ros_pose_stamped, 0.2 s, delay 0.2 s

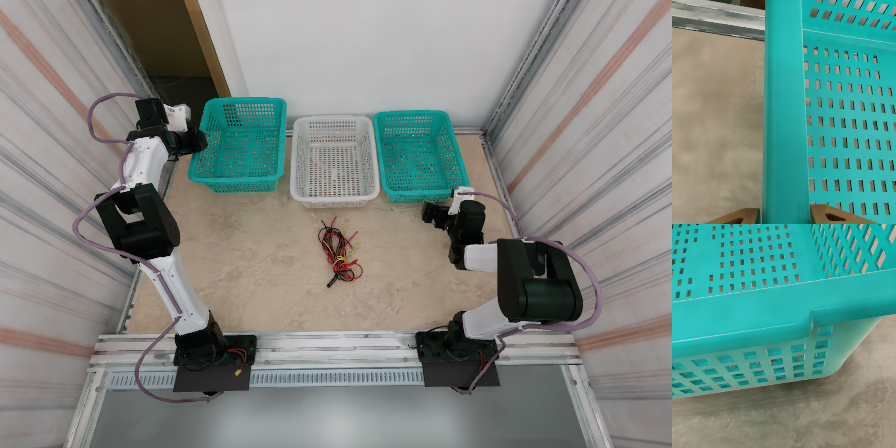R 382 -335 73, 89 -6 -46, -11 -99 -8, 93. L 566 401 169, 70 -13 -70, 4 -98 21, 14. Camera -114 -1 851, 49 0 -87, -2 -100 -1
right_pose: {position: {x: 0.3820, y: -0.3349, z: 0.0735}, orientation: {x: -0.850, y: 0.067, z: -0.522, w: 0.004}}
right_gripper: {position: 0.0930}
left_pose: {position: {x: 0.5658, y: 0.4009, z: 0.1686}, orientation: {x: 0.920, y: 0.059, z: 0.376, w: 0.092}}
left_gripper: {position: 0.0137}

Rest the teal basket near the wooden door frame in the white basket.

right_pose: {position: {x: 0.3821, y: -0.3349, z: 0.0736}, orientation: {x: -0.850, y: 0.067, z: -0.522, w: 0.004}}
left_pose: {position: {x: 0.5565, y: 0.3847, z: 0.2690}, orientation: {x: 0.911, y: 0.049, z: 0.394, w: 0.106}}
left_gripper: {position: 0.0000}
